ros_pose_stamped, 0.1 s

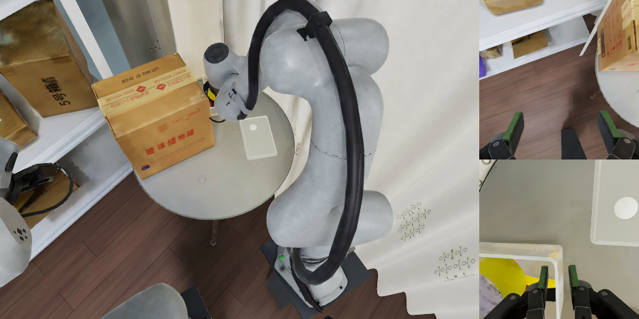R 570 -294 46, 16 -16 -97, -93 30 -21, 30. L 346 280 407, 49 0 -87, 1 -100 1, 90. Camera -84 33 988, 41 -24 -88, -50 -87 0
right_pose: {position: {x: 0.5701, y: -0.2942, z: 0.0460}, orientation: {x: -0.581, y: 0.805, z: -0.115, w: 0.019}}
right_gripper: {position: 0.0301}
left_pose: {position: {x: 0.3465, y: 0.2805, z: 0.4073}, orientation: {x: 0.968, y: 0.004, z: 0.252, w: 0.002}}
left_gripper: {position: 0.0905}

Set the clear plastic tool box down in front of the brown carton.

right_pose: {position: {x: 0.5708, y: -0.2934, z: 0.0441}, orientation: {x: -0.581, y: 0.806, z: -0.113, w: 0.020}}
right_gripper: {position: 0.0303}
